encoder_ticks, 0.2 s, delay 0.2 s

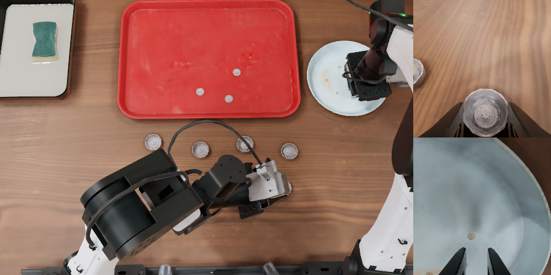R joints -7 123 88 -56 0 73, 393 -299 33, -1 1 -100, -99 -16 1, 17. L joints -55 119 30 57 23 13, 185 -122 13, 15 -87 -47, -98 -17 1, 35. Camera 17 29 913, 30 0 -95, -2 -100 0
1969,3444,3053,1406,2044,2884,17,1424,3397,2391,2697,2304,2196,35

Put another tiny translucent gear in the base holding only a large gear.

1961,3444,3061,1408,2047,2874,17,1424,3397,2391,2697,2304,2196,30
